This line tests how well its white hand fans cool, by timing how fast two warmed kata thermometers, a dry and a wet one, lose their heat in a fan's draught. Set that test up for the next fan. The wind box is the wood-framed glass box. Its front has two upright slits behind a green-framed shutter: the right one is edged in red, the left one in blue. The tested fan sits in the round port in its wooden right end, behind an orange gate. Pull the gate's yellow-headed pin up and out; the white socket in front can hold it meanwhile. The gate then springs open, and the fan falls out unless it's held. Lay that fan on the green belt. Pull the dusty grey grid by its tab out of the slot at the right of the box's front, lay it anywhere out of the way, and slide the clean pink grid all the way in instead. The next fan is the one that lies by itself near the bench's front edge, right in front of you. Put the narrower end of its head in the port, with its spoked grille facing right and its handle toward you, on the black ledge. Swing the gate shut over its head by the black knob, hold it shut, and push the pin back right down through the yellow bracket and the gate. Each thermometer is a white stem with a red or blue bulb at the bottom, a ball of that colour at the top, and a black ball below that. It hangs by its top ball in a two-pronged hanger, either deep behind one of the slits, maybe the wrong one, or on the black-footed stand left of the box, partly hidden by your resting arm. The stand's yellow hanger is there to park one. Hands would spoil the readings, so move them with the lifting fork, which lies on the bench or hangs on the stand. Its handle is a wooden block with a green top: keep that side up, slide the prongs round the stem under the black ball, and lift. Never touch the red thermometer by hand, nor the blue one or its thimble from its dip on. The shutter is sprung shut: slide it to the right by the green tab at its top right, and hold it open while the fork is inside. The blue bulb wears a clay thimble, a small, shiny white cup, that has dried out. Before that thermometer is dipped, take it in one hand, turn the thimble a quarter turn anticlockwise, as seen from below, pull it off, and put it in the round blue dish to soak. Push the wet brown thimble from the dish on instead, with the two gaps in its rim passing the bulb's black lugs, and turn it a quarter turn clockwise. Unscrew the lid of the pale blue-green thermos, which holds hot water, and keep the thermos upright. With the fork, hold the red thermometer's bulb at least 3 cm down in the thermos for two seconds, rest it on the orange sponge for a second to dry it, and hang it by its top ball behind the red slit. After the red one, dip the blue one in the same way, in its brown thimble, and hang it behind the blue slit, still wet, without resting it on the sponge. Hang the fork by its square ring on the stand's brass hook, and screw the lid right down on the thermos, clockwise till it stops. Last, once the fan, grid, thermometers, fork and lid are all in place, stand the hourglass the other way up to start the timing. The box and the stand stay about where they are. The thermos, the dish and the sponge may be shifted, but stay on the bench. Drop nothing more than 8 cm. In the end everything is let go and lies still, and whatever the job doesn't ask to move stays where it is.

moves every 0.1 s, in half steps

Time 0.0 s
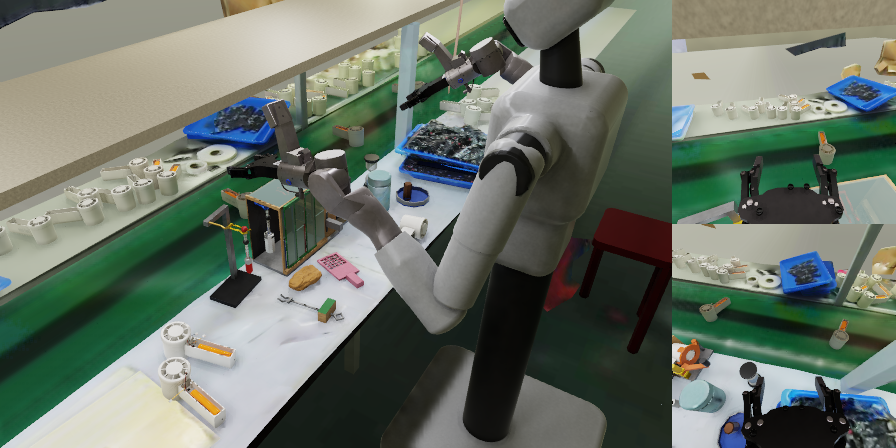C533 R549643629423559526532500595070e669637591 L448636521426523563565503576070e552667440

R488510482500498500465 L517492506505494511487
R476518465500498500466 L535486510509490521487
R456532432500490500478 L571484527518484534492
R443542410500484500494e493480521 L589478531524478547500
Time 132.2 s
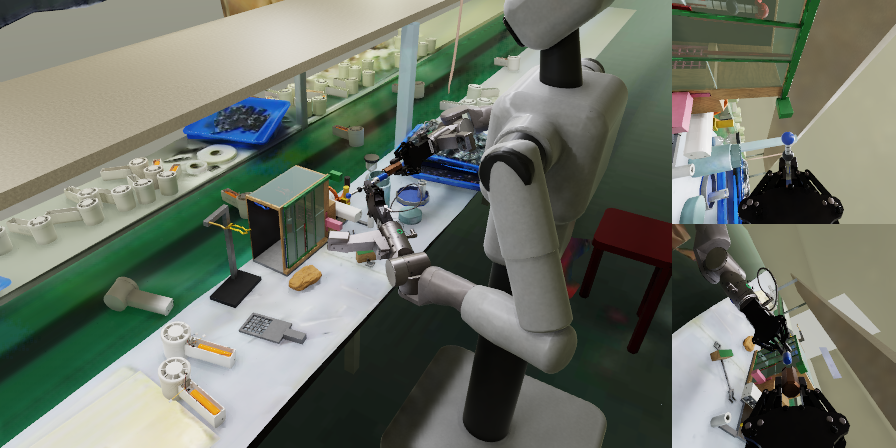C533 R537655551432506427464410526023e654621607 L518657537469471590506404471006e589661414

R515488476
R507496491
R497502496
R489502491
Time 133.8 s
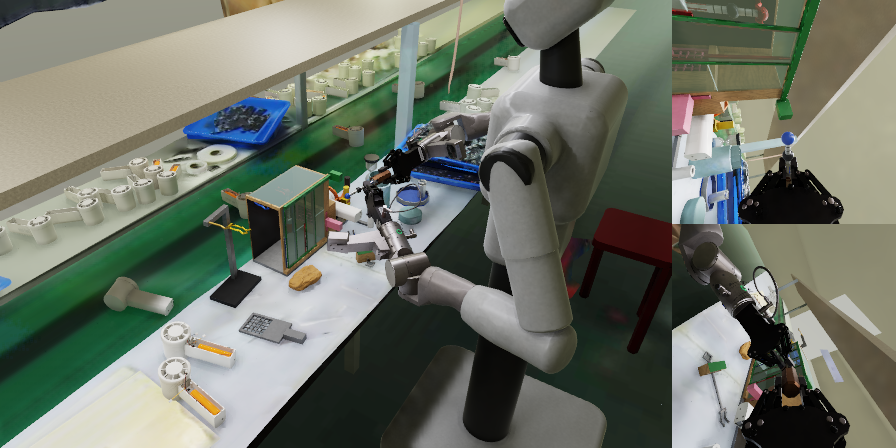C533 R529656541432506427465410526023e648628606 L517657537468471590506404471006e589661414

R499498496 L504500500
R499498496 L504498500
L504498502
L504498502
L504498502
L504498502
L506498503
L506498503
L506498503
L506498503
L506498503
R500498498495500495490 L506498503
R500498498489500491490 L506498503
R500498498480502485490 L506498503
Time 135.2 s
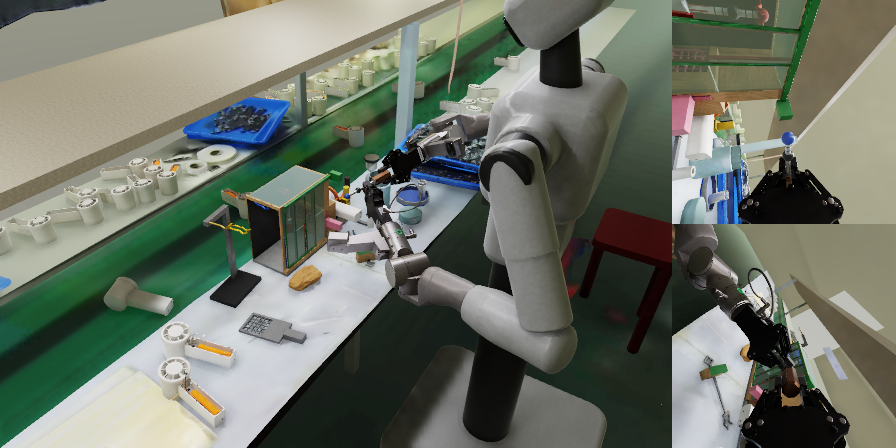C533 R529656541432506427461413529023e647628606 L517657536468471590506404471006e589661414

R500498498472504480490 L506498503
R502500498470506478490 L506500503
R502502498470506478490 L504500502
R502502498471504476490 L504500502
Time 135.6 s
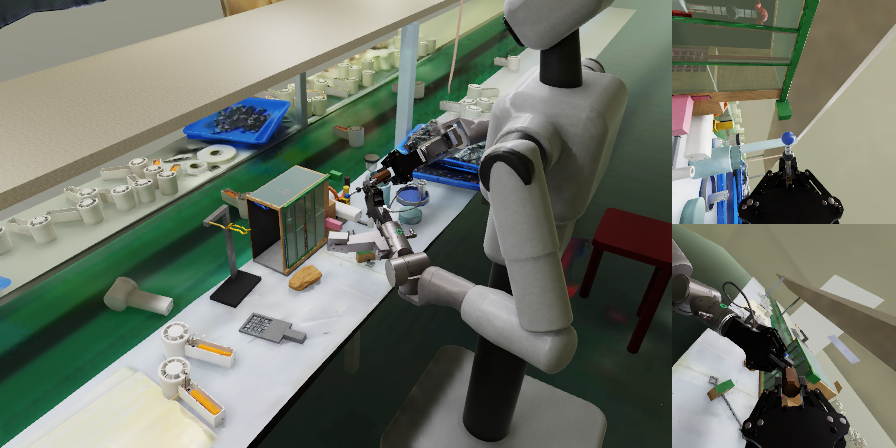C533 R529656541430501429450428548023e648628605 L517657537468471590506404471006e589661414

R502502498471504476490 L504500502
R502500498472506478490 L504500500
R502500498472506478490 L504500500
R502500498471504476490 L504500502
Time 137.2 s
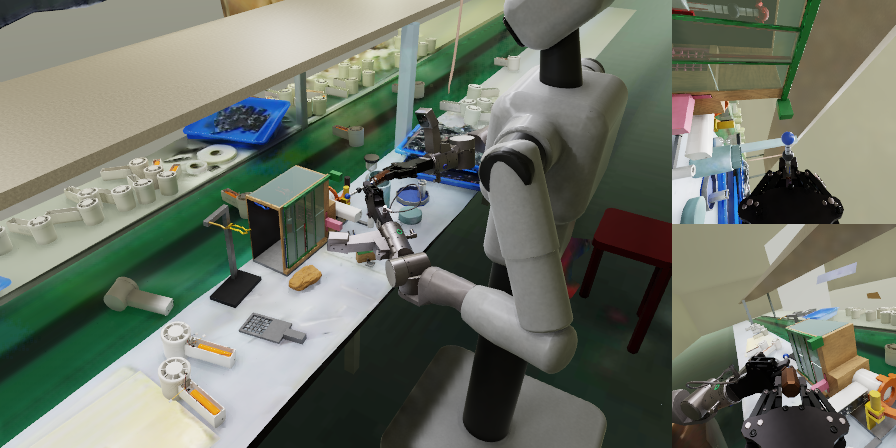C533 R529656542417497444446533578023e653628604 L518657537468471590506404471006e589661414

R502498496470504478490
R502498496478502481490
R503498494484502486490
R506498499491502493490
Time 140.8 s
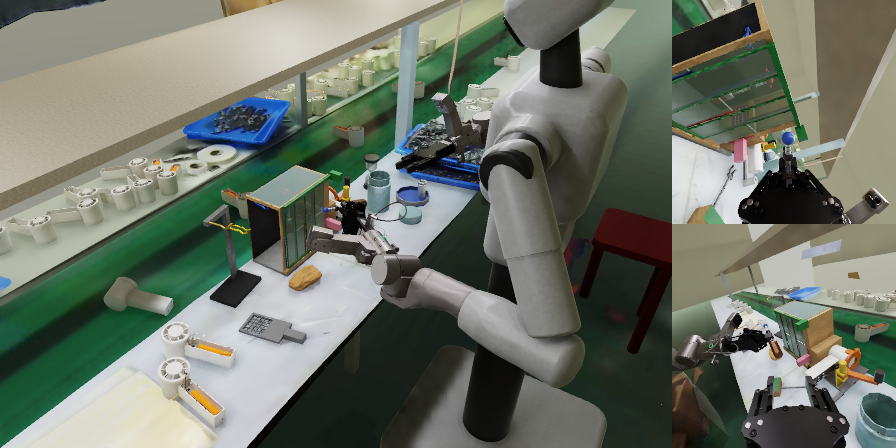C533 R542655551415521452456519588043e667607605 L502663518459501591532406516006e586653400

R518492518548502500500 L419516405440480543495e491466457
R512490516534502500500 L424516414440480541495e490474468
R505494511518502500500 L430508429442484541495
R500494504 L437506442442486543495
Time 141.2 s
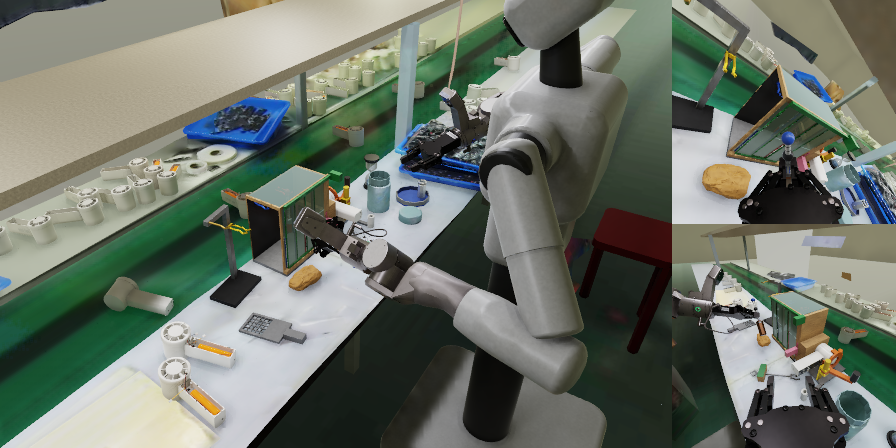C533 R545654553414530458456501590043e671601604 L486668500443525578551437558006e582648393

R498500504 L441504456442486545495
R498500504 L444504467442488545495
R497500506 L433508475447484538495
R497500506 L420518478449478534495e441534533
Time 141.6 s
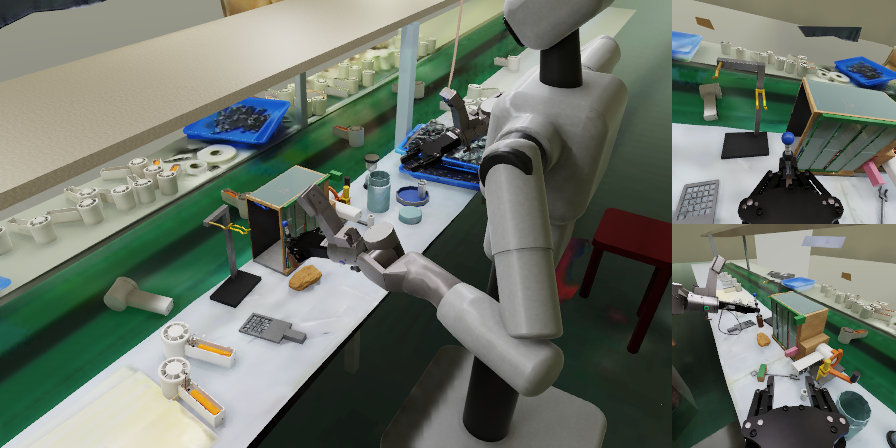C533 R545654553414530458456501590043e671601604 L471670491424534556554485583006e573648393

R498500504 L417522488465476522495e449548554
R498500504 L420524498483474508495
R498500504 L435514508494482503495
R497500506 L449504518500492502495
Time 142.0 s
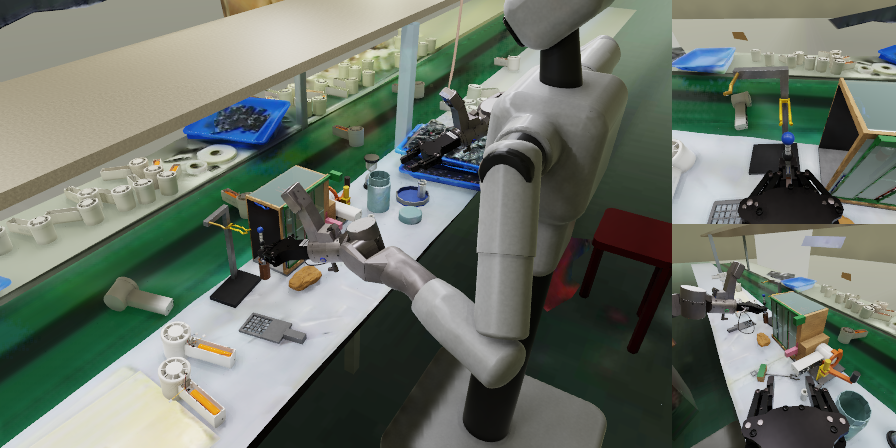C533 R545654553414530458456501590043e671601604 L457675491415535539542500591006e565656403

R497500506 L472498511
L490496503
hold
hold
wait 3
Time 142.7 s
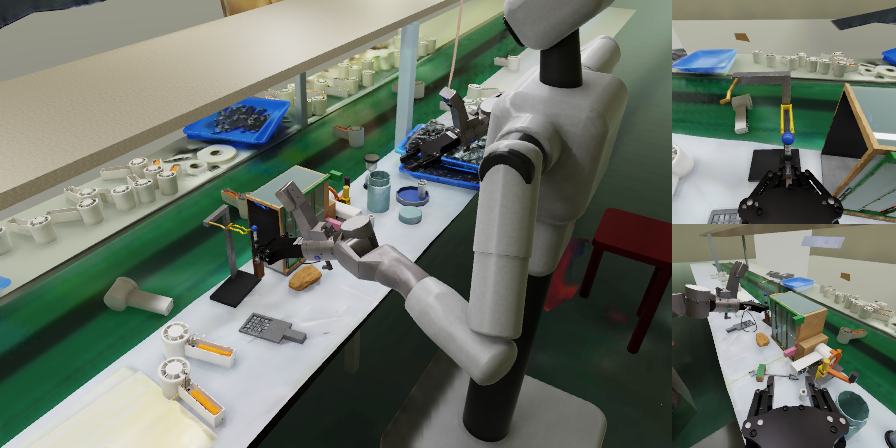C533 R544654553414530459457501590043e671601604 L455675492415535539541500591006e563658405

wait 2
L496500501500500500508
L491500505
L487500506
L487502508
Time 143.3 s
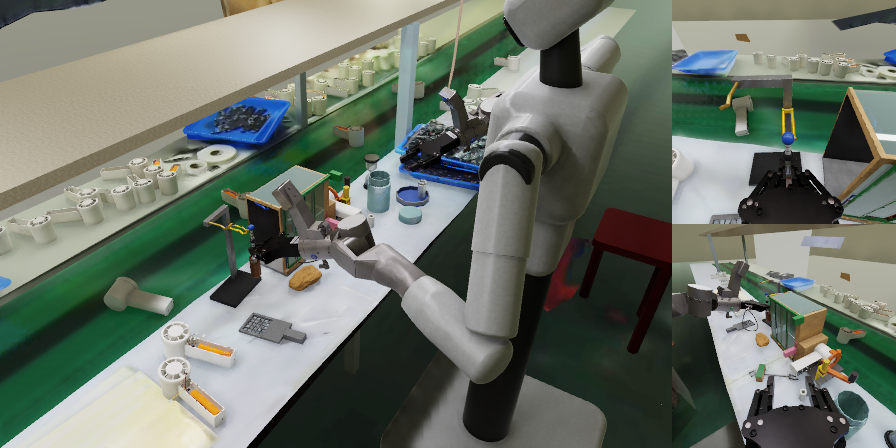C533 R544654553414530459457500590043e671601604 L453674492414535538541500591006e561658406

L487502508
L487502510
L485504510
L483506510
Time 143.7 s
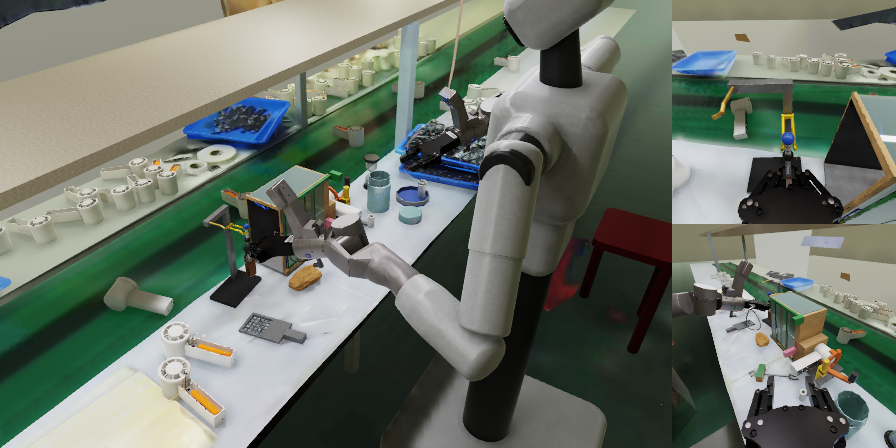C533 R544654553414530459457500590043e671601604 L450675493414535538541500591006e559659408

L489512507
L498518504
L500514502
L502506502
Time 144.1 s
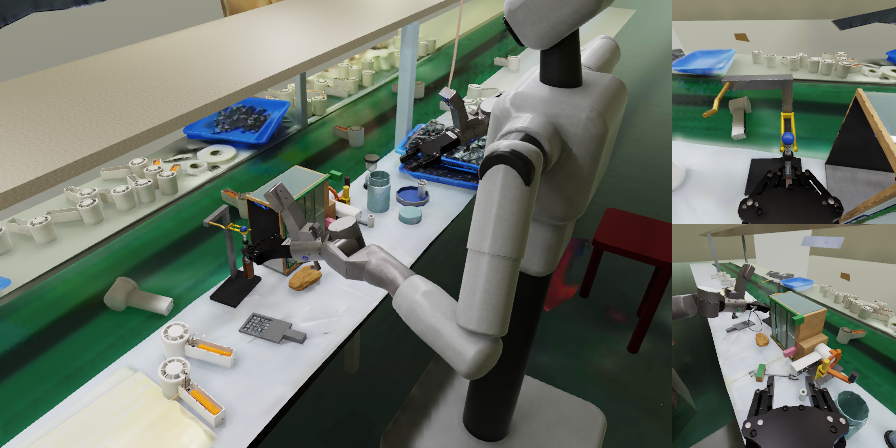C533 R544654553414530459457500590043e671601604 L448677494414535538541500591006e558659409

hold
hold
L502502500500500500524
L502502500500500500524
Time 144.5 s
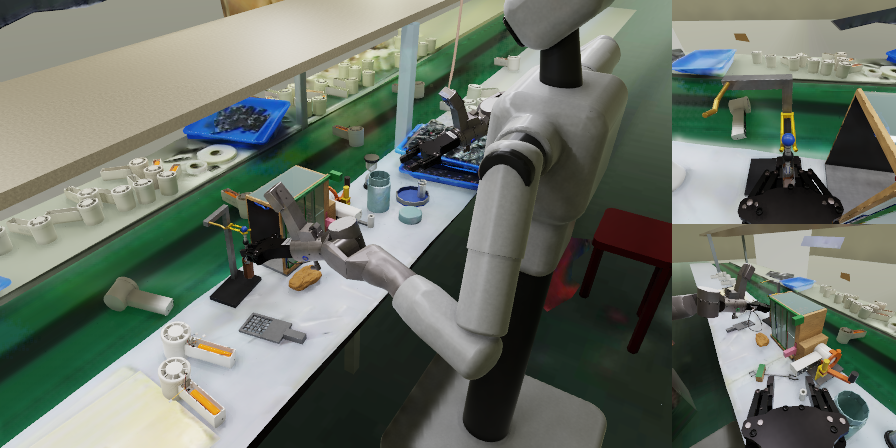C533 R544654553414530459457500590043e671601604 L448677494414535538541500591020e558659409

L502502500500500500516
hold
hold
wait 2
L519494492
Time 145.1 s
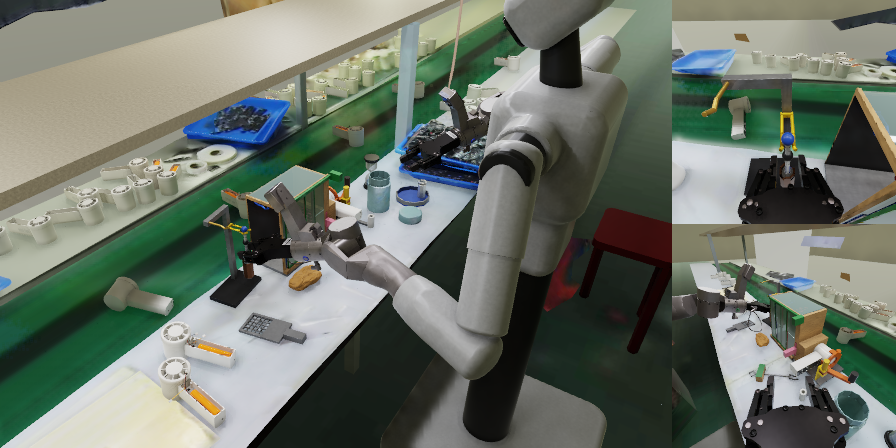C533 R544654553414530459457500590043e671601604 L449677494414535538541500591029e559659408

L538486483
L558486473498508498500
L569494464497516494500
L585510462495530493538
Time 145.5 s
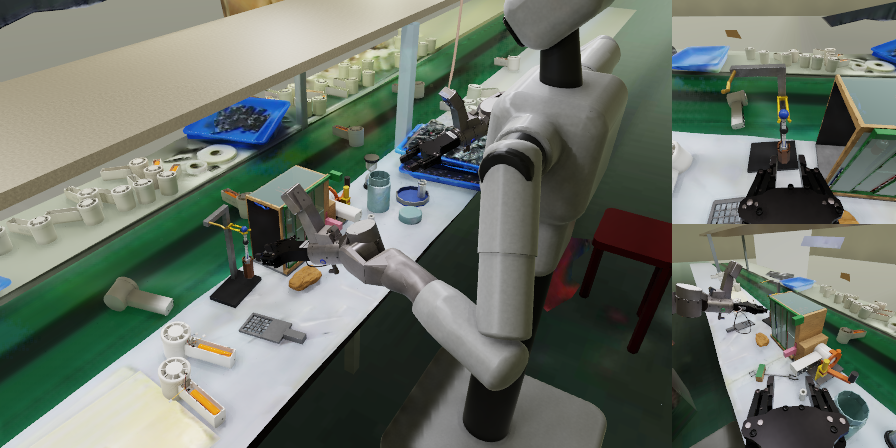C533 R544654553414530459457500590043e671601604 L459675490417537543546499589029e565654400

L597522466493540493538
L612534490498540498525
L621534519505538507507
L625538546509536507500e543472481
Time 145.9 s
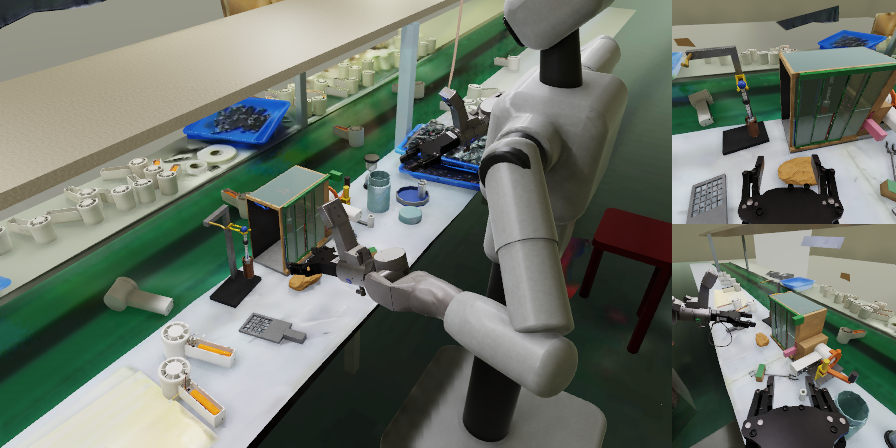C533 R544654553414530459457500590043e671601604 L481678490432534565569499572066e574638384

L623540562513532508500e534496500
L614536573513534506500
L611536582509538505500
L594526584507536505500
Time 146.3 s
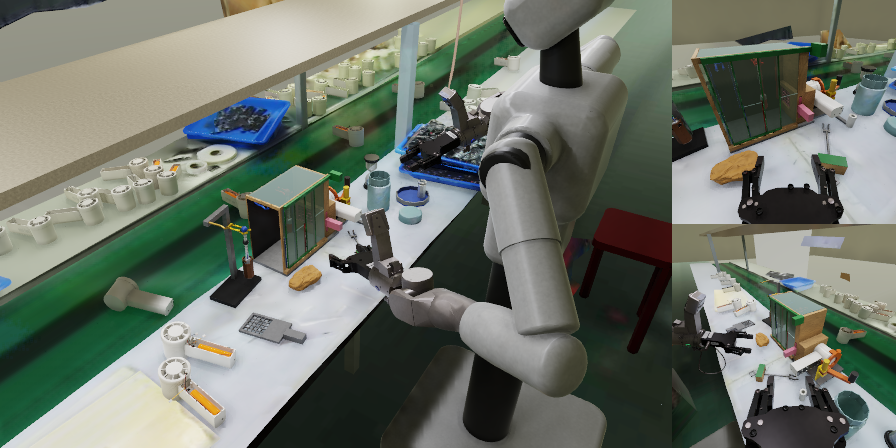C533 R544654553414530459457500590043e671601604 L508686506453523585587499549066e576639385

L584524585506536503500
L560514568504528502500
L540508549502520502500
L519504525502512502500
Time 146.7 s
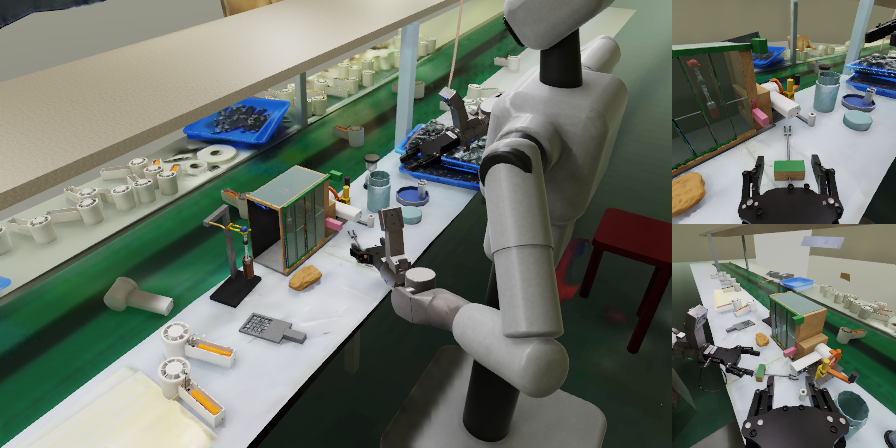C533 R544654553414530459457500590043e671601604 L520689518468521593595500532066e573645389

L503502508
hold
hold
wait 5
L497516506
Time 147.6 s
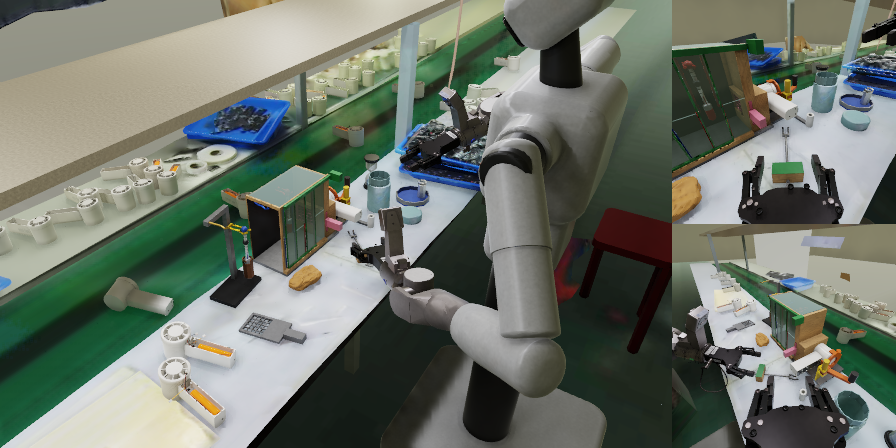C533 R544654553414530459457500590043e671601604 L520689519470520593595500531066e573646390

L495532509498498500500
L495536511
L494534513
L494534513
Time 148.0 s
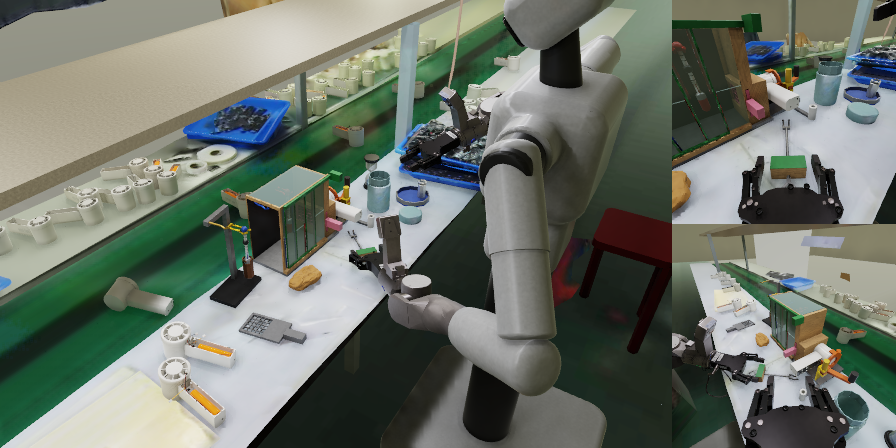C533 R544654553414530459457500590043e671601604 L519696521469521593595500532066e573649393

L497532512
L497518506502500500460
L500504502500500500460
L500500502500500500460
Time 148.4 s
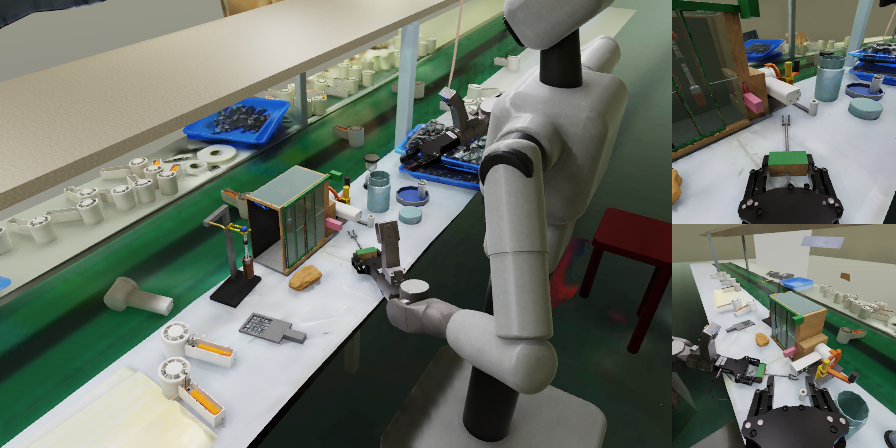C533 R544654553414530459457500590043e671601604 L518700523469521593595500532050e573651396

L500500502500500500460
L500500500500500500460
L500500500500500500460
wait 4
L500480500
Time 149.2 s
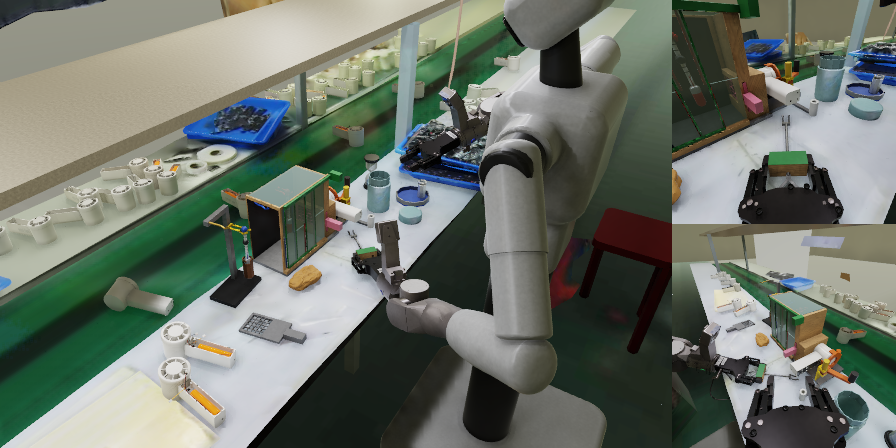C533 R544654553414530459457500590043e671601604 L518700523469521593595500532050e573651395

L500460498
L504464484498508500490
L509482473494514499490
L508506451490516499490
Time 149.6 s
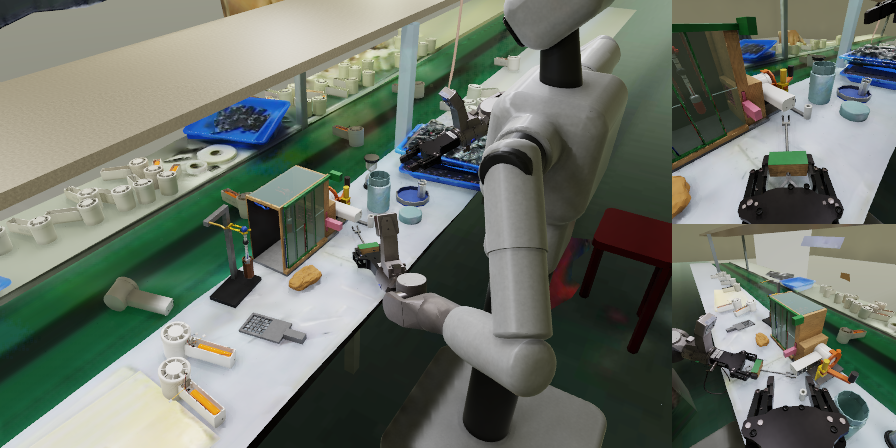C533 R544654553414530459457500590043e671601604 L520695520474523594596500527050e570647391

L508516436490518499490
L496508407496506501490
L486494385500494502490
L479484374502482500490
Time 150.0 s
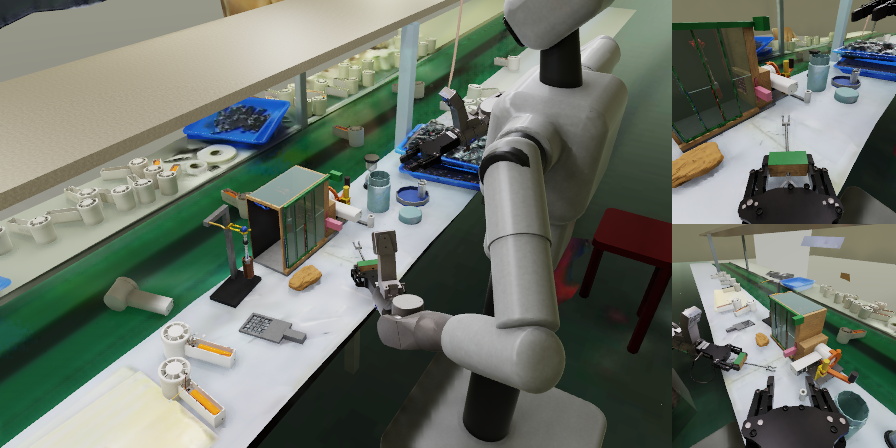C533 R544654553414530459457500590043e671601604 L518694500477524594597500524050e568632381

L471472375504474502490
L453460395504458502490
L432452415504444500490
L420442448504436500490e588502507
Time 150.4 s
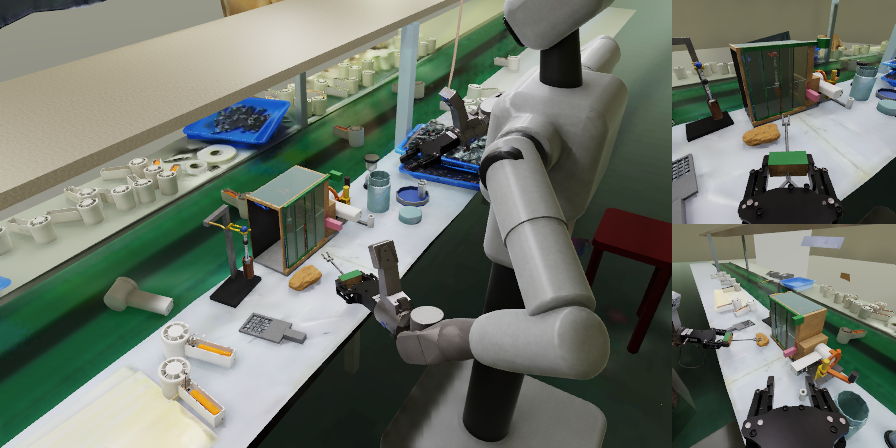C533 R544654553414530459457500590043e671601604 L505686481446521581583501555050e577622376

L413444471502432500490e586538525
L414438491504436500490
L421440504504442500490
L438448510504456502490
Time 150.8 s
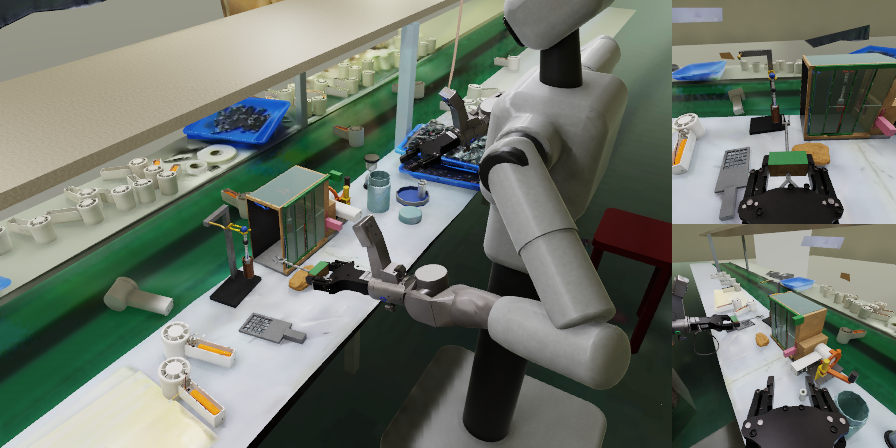C533 R544654553414530459457500590043e671601604 L489677477416523549551501586050e589633383

L454458512506468503490
L477478507504484502490
L493488507
L500496500
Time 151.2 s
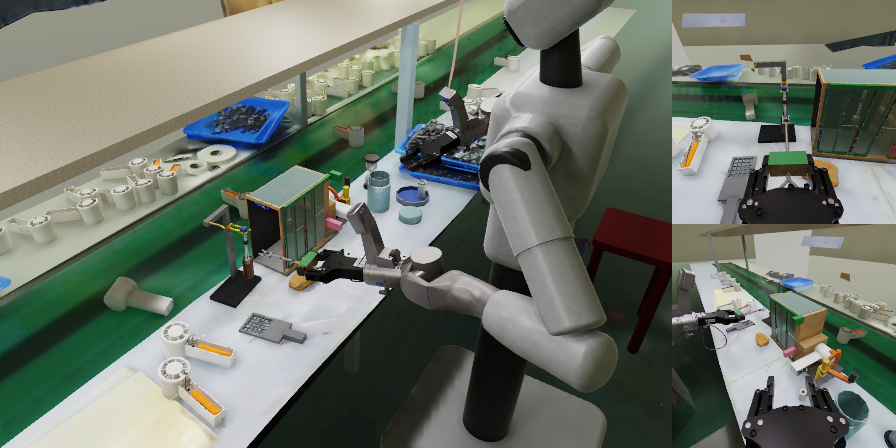C533 R544654553414530459457500590043e671601604 L484673478411521541542500591050e589641389

L498496500
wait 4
L485498506
L470498512
L468500514
L472500513
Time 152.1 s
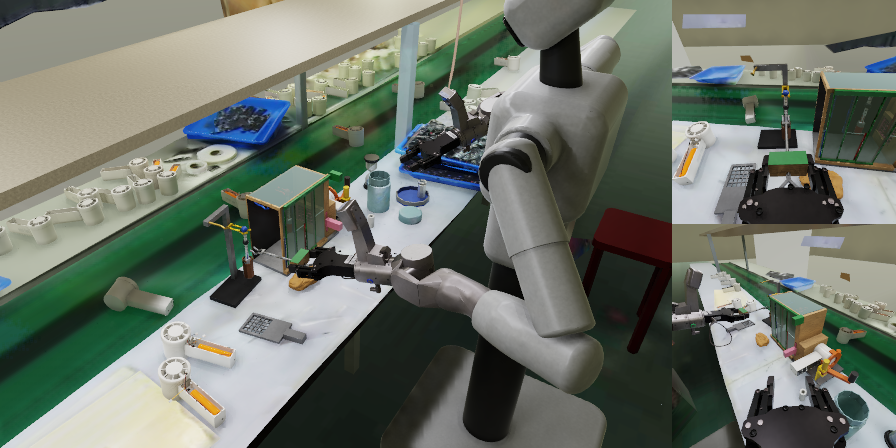C533 R544654553414530459457500590043e671601604 L479673480411521541542500591050e586645391

L476500511
L476500511
L476500513
L478500513
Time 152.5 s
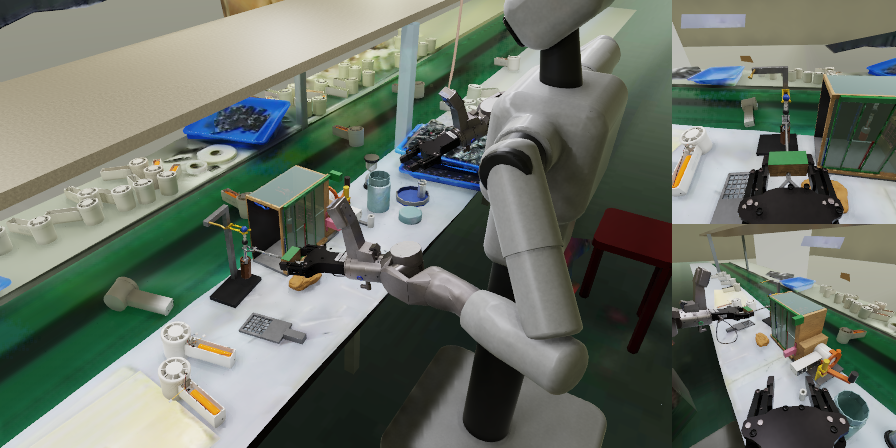C533 R544654553414530459457500590043e671601604 L474673482411521541542500591050e583648393

L487492508
L496486501
L500480500
L500478500
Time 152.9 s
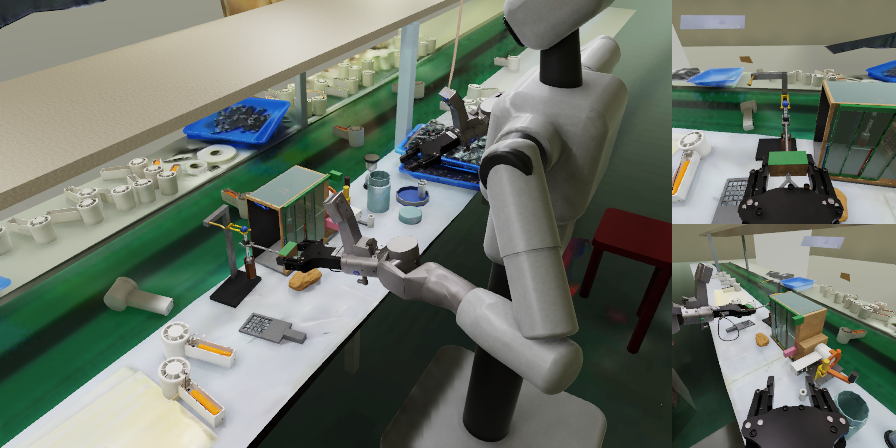C533 R544654553414530459457500590043e671601604 L473670483411521541542500591050e582649394

L500480498
L500480498
L500488498
L500494498
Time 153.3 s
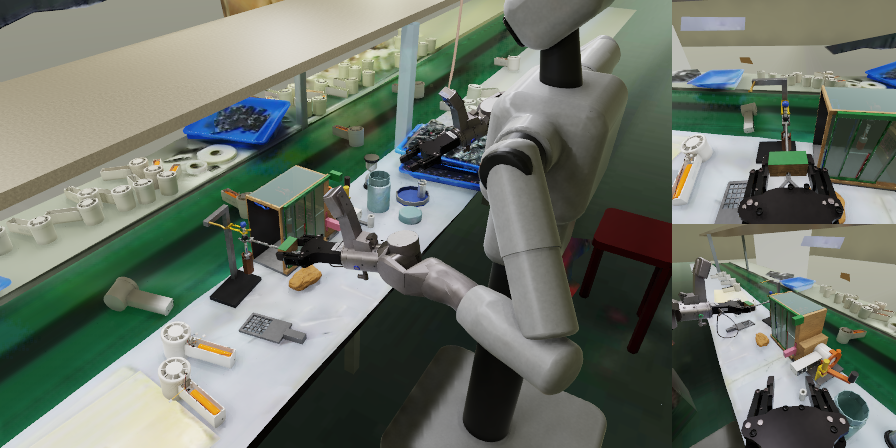C533 R544654553414530459457500590043e671601604 L473667483411521541542500591050e582648393

hold
hold
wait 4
R501500520500504500500 L511502495
R503500543500508498500 L524502489
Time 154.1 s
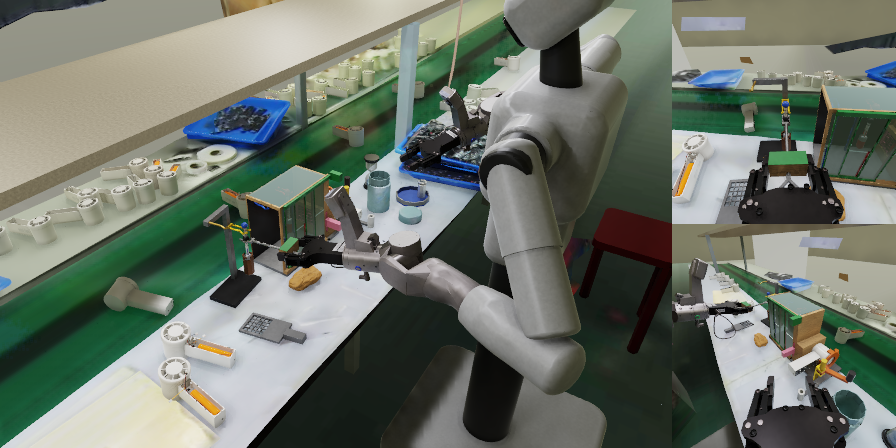C533 R544654556413530460458501591043e671599604 L475667482411521541542500591050e583647392

R504502581503514494500 L532500484
R505498607503520492500 L536500482
R504498628505524491500 L542500483503500504490
R505498634505524491500 L548498486505502507490
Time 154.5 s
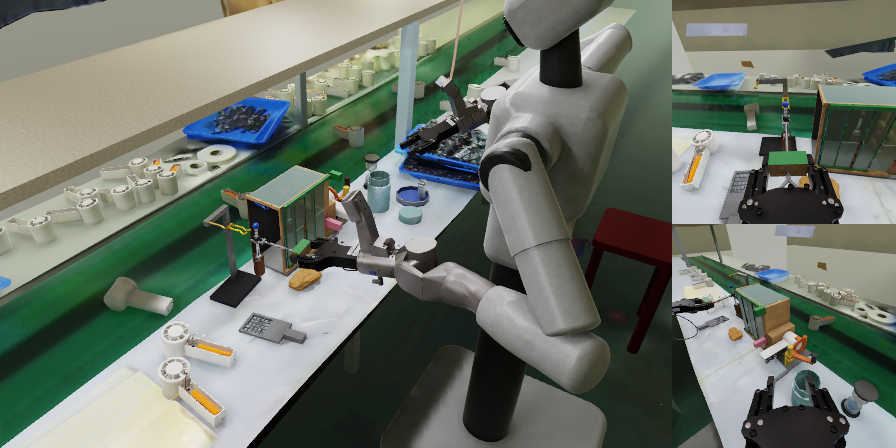C533 R545654577411536473472502596043e675592602 L482666479411517541542500591050e589641389

R504498629505524493500 L560494491505502509490
R505498622505524493500 L565484498506502513490
R505496591503518494500 L578478506510502515490
R502496567502512496500 L588474509512502518490
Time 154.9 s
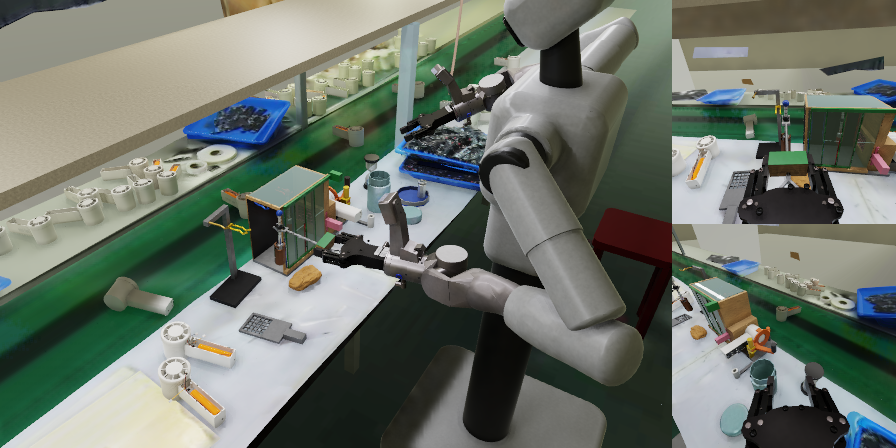C533 R546654599410541487486501599043e677589600 L496660479410503543543501590050e596634386

R502498532 L592474522510512513490
R501498510 L591476534509522511490
L586474551507538509490
L583478565507550507490
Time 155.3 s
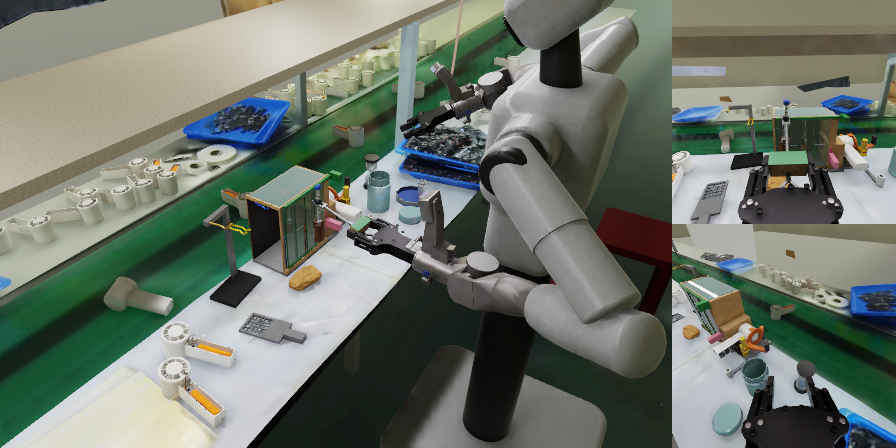C533 R546654602410542489488500599043e677589600 L512654486418492557557500582050e598627383

L569478577503556504490
L556480586500558502490
L536482597500560502490
L521486605500558502490
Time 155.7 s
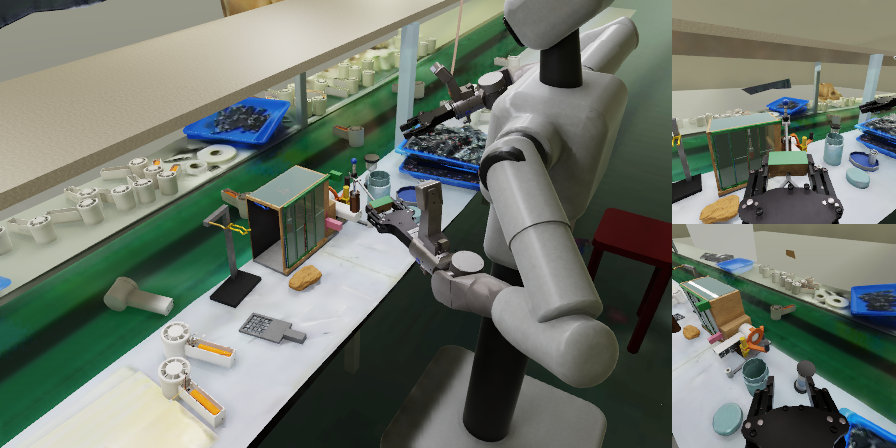C533 R546654602410542489488500599043e677589600 L524651506453492588588498547050e577626378

L507484608492554501490e393544519
L498482609486550498490
L498472611482540500490
L500468613478534501490
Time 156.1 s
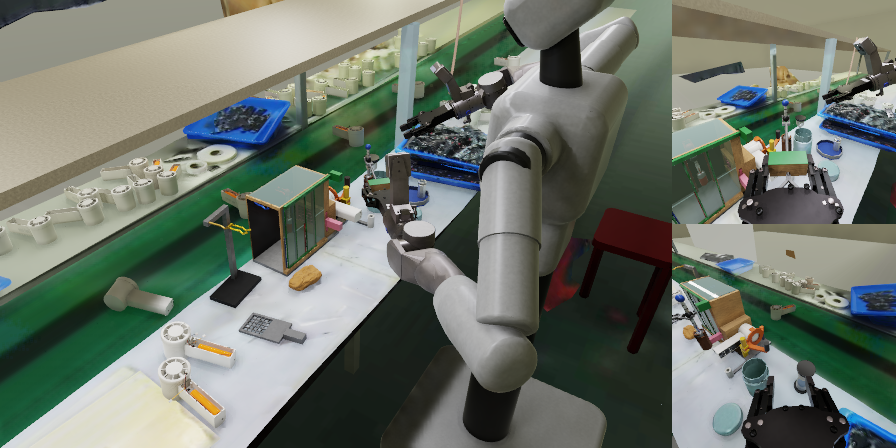C533 R546654602410542489488500599043e677589600 L525651525481505598598498519050e560634383

L512462614478526501490
L516458615479516503490
L518466601490518503490
L511476588500520502490
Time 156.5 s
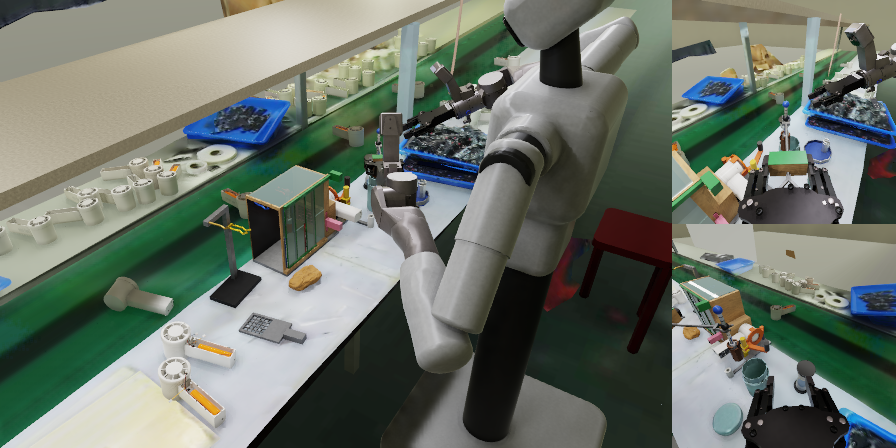C533 R546654602410542489488500599043e677589600 L528647548498521598600499502050e545651404

L500496563500516502490
L500498546502514502490
L499498524502506500490
L499498510
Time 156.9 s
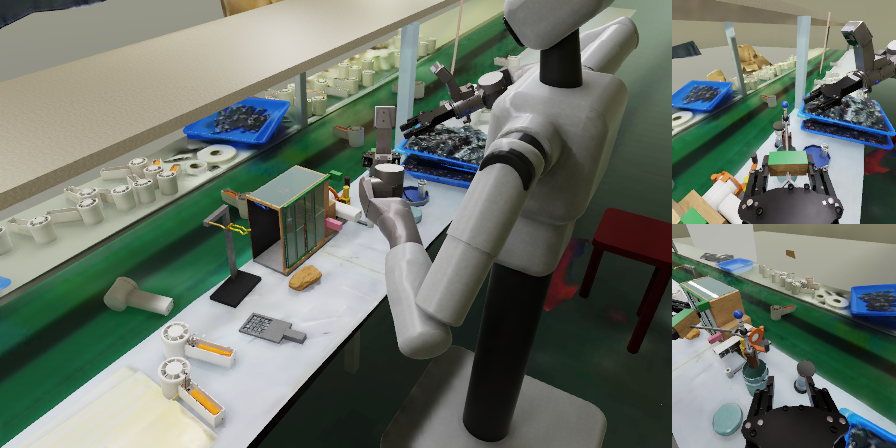C533 R546654602410542489488500599043e677589600 L528647556504521598600500496050e539654413

L502498502
hold
hold
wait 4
L500512500
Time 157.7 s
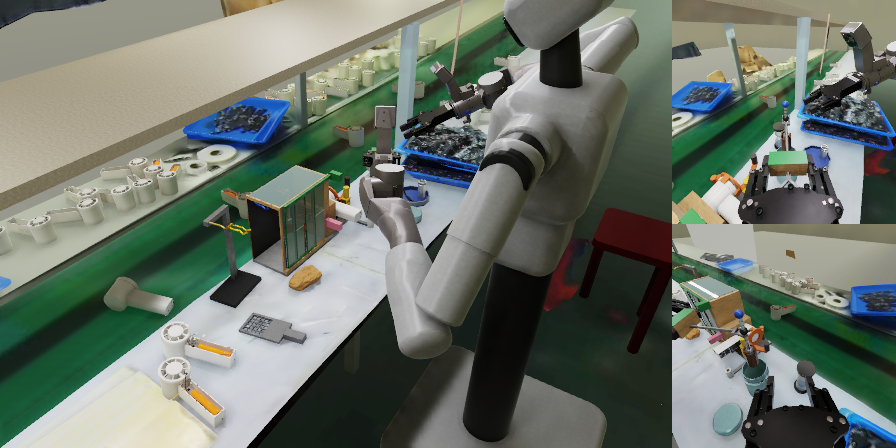C533 R546654602410542489488500599043e677589600 L528647556504520598600500496050e540654413

L500526500
L500546498
L500558498
L500568498
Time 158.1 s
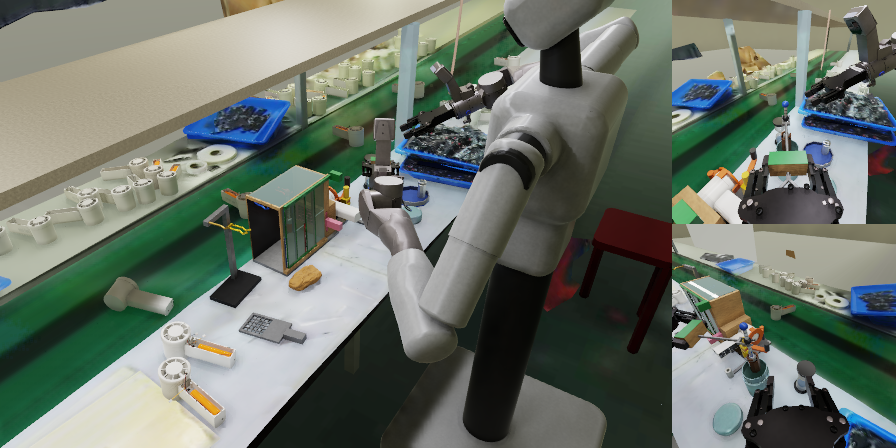C533 R546654602410542489488500599043e677589600 L528653556504519598600500496050e541655412

L502572498
L502572498
L502570498
L502554498
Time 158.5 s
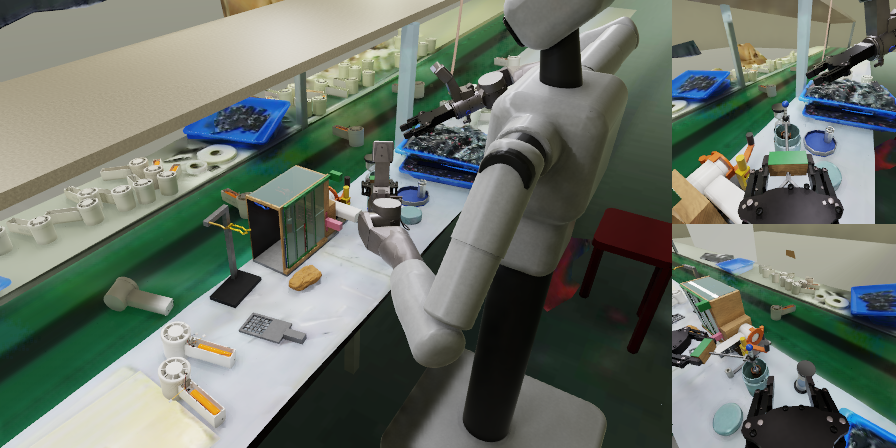C533 R546654602410542489488500599043e677589600 L528668556504520598600500496050e544655411

L504542499
L504520500
L502510500
hold
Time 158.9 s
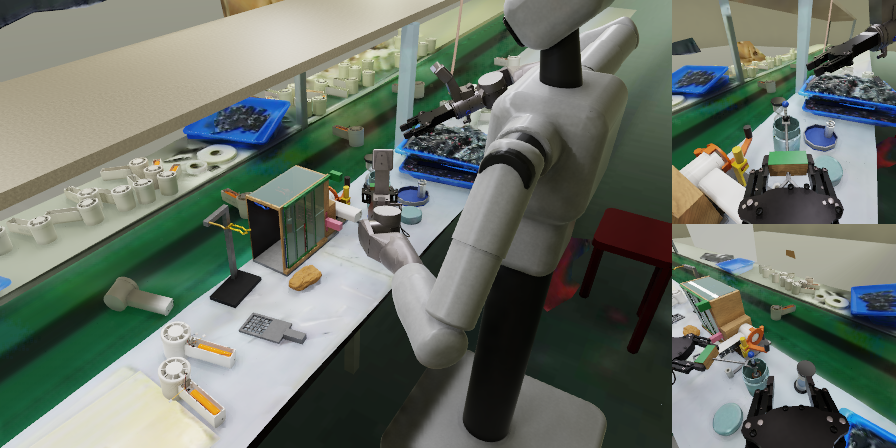C533 R546654602410542489488500599043e677589600 L528672556504520598600500496050e545656411

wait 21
L500484500
L500468500
L498440500
L494424499
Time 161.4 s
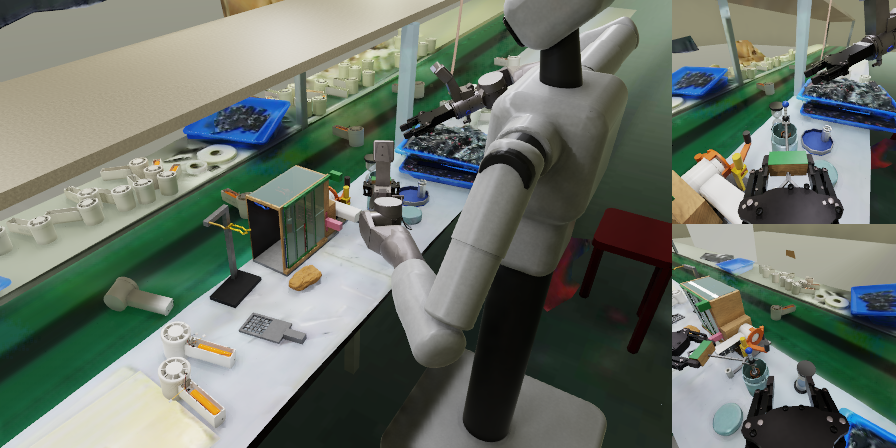C533 R546654602410542489488500599043e677589600 L529665556505521598600498495050e544655411

L496412500
L496410500
L496418500
L494424499
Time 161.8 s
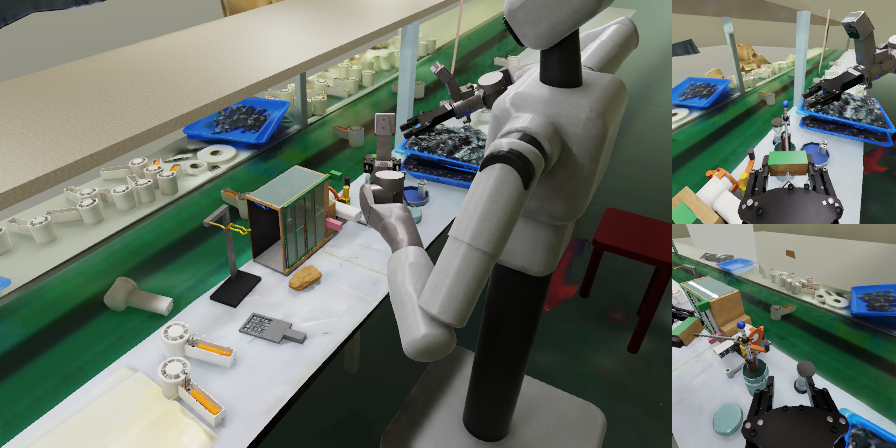C533 R546654602410542489488500599043e677589600 L529651556505521598600499495050e541655412

L496450487500496502490
L497468475502492502490
R488498482500500502500 L498496449500488502490
R476496465500500504500 L497514431500484500490
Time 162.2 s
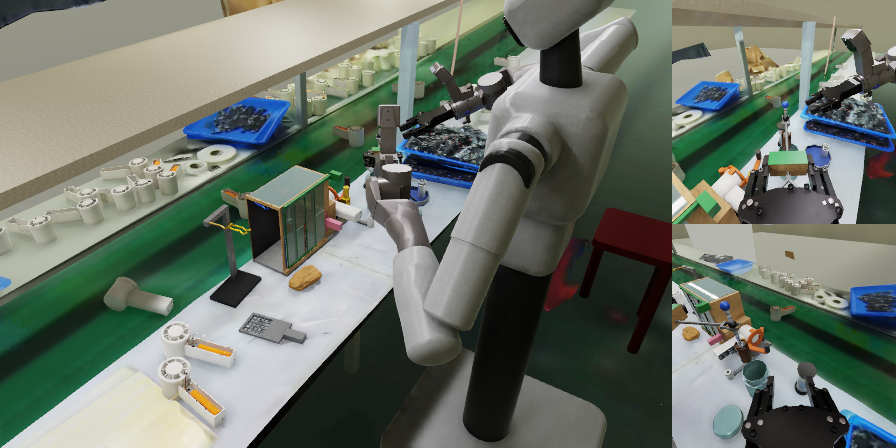C533 R546654601410541489488500599043e677589600 L528644551500520598600500500050e542653408

R458492430499502510500 L493530408508484499490
R447490411500506516500 L487542392516486498490
R442490384497510524500 L489560380514478500490
R441488376494516530500 L493564378510470501490
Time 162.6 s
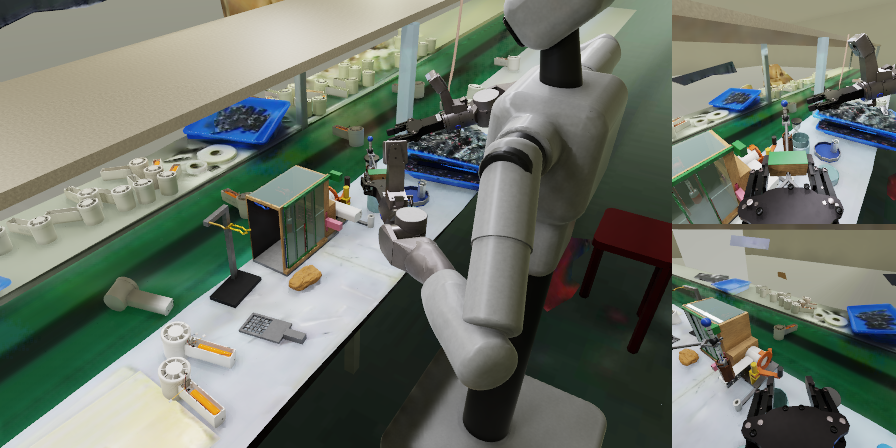C533 R533650584404527498497497600043e668604604 L525649528483505598599501517050e557637385

R440494368492518529500 L499560381506460497490
R438500367493520527500 L496556385504452499490e606446461
R436510367492522501500 L488548404500446496490e621482487
R434518371491524475500e349678419 L470546418497440494490
